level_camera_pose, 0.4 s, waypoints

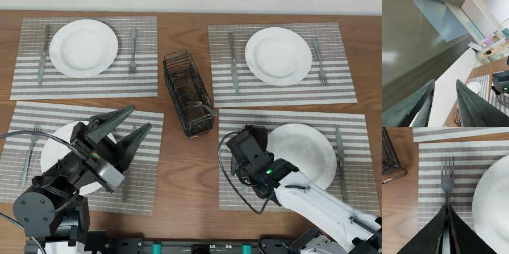R 173 860 221, 1 88 47, 100 2 -6, 6. L -78 493 185, 77 -32 54, 60 64 -48, 39. Camera 907, 2 94 34, 100 -2 0
R543715305501588547600502494006 L480623296577468554560564452039

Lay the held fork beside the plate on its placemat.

R543719306502588547600501494000 L480622297577467555561564453039
